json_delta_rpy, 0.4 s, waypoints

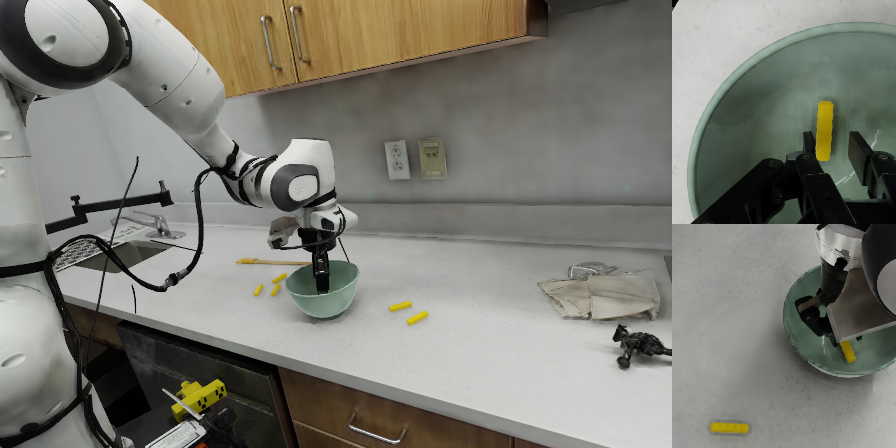R 486 142 44, -10 6 -99, 50 87 0, 30. Camera 118 -556 467, 50 80 -32, 80 -57 -17

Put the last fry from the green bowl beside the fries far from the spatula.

{"arm": {"position": {"x": -6.3, "y": 0.9, "z": -24.4}, "rotation": {"roll": -1.1, "pitch": -1.2, "yaw": -0.9}, "grip": 0.35}}
